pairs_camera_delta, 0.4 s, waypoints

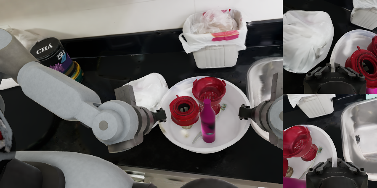R 313 59 677, 14 6 99, 97 17 -15, 12. L 71 74 741, 42 3 91, 87 -30 -39, 10. Camera 700, -26 -63 -73

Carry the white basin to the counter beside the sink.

R: position x=+7 y=+20 z=+15 rotation rx=-0.3 ry=+0.1 rz=+0.3 grip=-12 | L: position x=+5 y=+21 z=+17 rotation rx=-0.3 ry=-0.1 rz=+0.6 grip=-10
